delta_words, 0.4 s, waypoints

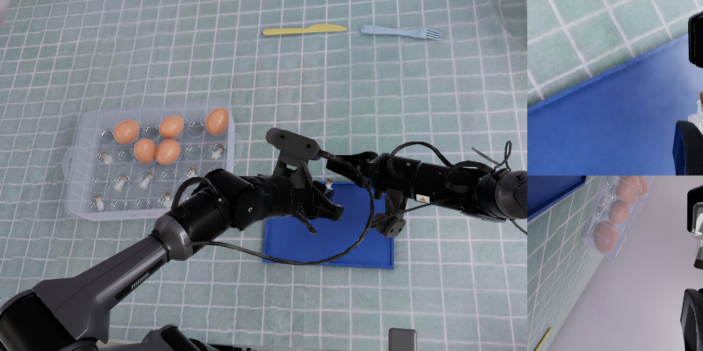R -42 738 331, -91 19 38, -31 -90 -29, 0. L -66 753 289, 44 84 31, 82 -24 -52, 14. Camera 863, -19 90 39, 98 21 0

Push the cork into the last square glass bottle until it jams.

R away 1 tipaway 0 open 1 L up 2 away 1 tipaway 1 close 6
